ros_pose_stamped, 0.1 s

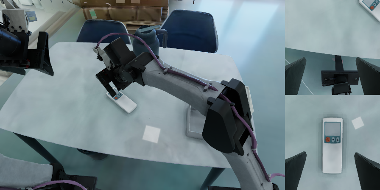R 373 161 131, 43 55 -71, 78 -62 0, 86. L 277 360 310, 48 0 -88, 0 -100 0, 87. Camera -20 8 625, 57 7 -82, 7 -100 -4
right_pose: {position: {x: 0.3729, y: 0.1609, z: 0.1307}, orientation: {x: -0.833, y: -0.402, z: -0.342, w: 0.168}}
right_gripper: {position: 0.0858}
left_pose: {position: {x: 0.2771, y: 0.3596, z: 0.3095}, orientation: {x: 0.969, y: 0.000, z: 0.246, w: 0.001}}
left_gripper: {position: 0.0870}

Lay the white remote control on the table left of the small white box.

right_pose: {position: {x: 0.3730, y: 0.1605, z: 0.1263}, orientation: {x: -0.834, y: -0.401, z: -0.340, w: 0.166}}
right_gripper: {position: 0.0870}
left_pose: {position: {x: 0.2772, y: 0.3595, z: 0.3098}, orientation: {x: 0.969, y: 0.000, z: 0.246, w: 0.001}}
